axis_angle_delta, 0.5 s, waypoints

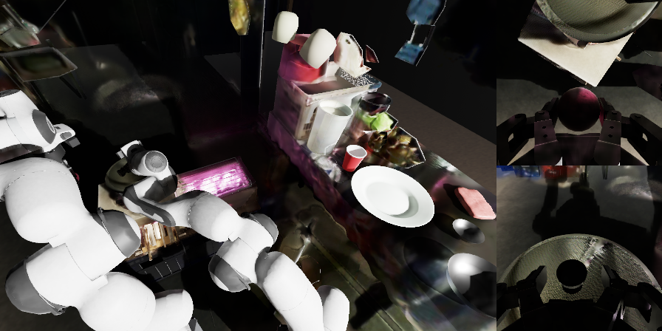R 525 503 412, 48 66 -58, 82 -58 1, 66. L 372 635 487, 0 0 -100, -50 -87 0, 46. Camera -129 -28 1114, 71 3 -71, 6 -100 3

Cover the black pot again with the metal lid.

right position: -0.1 0.3 0.1; rotation: 0.64 0.62 0.46 0.8; gripper: 6.6
left position: 0.0 0.0 0.0; rotation: -0.53 0.29 0.80 0.3; gripper: 0.6
